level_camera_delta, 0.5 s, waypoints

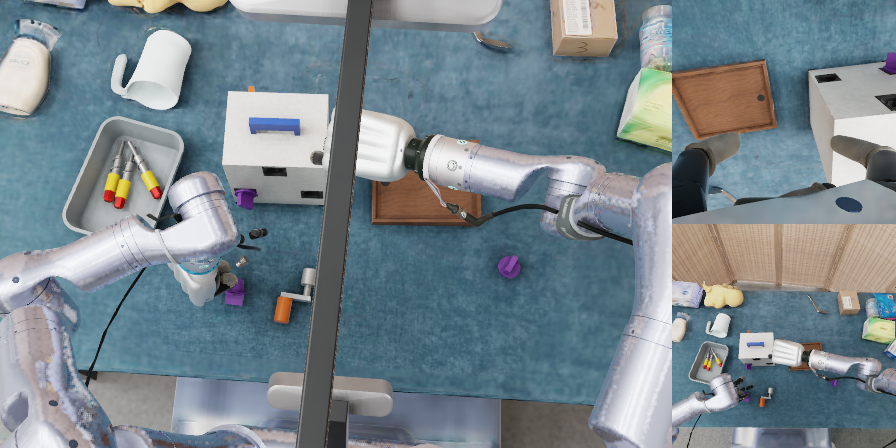R 32 1026 411, 0 98 20, -99 -3 15, 71, tips 1 87 128, -10 148 141, -17 88 82, -34 80 76, -54 84 76. L -152 1145 348, 43 56 70, -54 79 -30, 19, tips -10 102 117, 7 119 145, 12 80 78, 30 77 73, 48 81 67. Camera 1221, 0 95 30, 100 0 0

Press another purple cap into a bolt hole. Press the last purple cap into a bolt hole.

R548527481494509501487t500503497i500495500 L497497488494487487509t500500501
